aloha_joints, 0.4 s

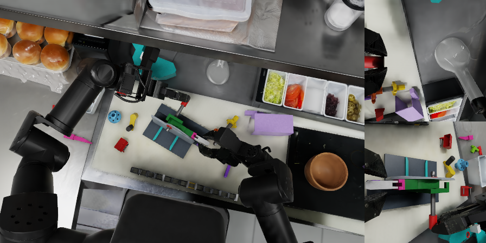R joints 3 -26 25 -127 20 49 59, 343 -38 104, 20 65 -74, 95 -30 0, 27. L joints -38 31 -34 -74 87 68 3, 480 55 98, 16 -71 -68, -22 -70 68, 20. Camera 153 -9 1110, 23 6 -97, 23 -97 0
[-0.666, 0.538, -0.594, -1.283, 1.516, 1.180, 0.051, 0.21, 0.056, -0.450, 0.442, -2.208, 0.346, 0.863, 1.035, 0.28]

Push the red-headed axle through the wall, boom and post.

[-0.581, 0.590, -0.553, -1.392, 1.570, 1.176, 0.104, 0.06, 0.056, -0.450, 0.442, -2.208, 0.346, 0.863, 1.035, 0.29]
